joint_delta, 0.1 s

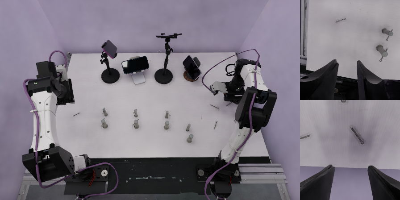R joints -14 114 95 -71 1 -106, 363 -437 86, -2 -1 -100, 100 2 -2, 54. L joints 15 74 79 -66 2 3, 266 372 222, 49 10 -87, 21 -98 0, 30. Camera -183 13 960, 52 0 -85, 0 -100 0

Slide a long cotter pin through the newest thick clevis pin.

R488516465555499399501 L500500500500500500501
